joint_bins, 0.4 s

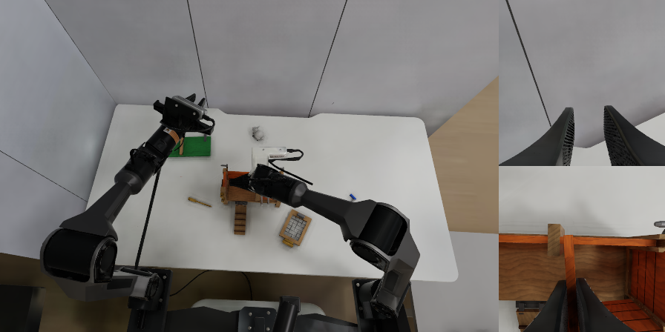R joints 56 112 -83 -24 53 65, 297 16 140, 35 4 -93, 7 -100 -2, 6. L joints -8 86 -52 36 -22 -25, 456 189 312, 90 -36 -23, -39 -92 -9, 22. Camera -32 36 968, 42 1 -91, 4 -100 1

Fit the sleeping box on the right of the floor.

128 131 124 125 133 138 0 128 128 128 128 128 128 60
